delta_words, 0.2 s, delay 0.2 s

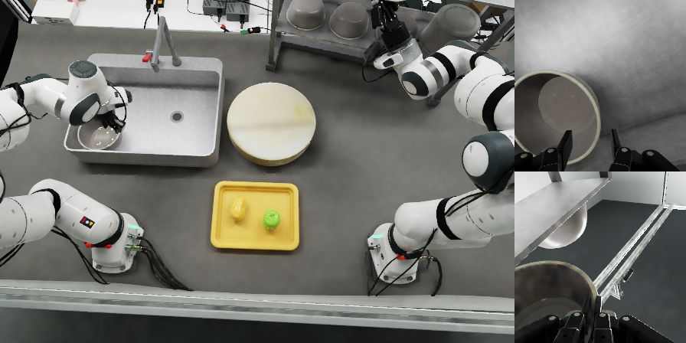R 351 663 807, -59 -56 58, -60 -18 -78, 9. L -538 1061 572, -18 98 0, 89 17 -42, 46. Camera 1220, 1 94 35, 100 -1 0

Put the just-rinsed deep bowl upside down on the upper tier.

R right 2 down 11 away 56 tipaway 1 ccw 2 tipright 1 close 8 L left 11 down 8 near 5 tipaway 2 ccw 2 tipright 6 close 1
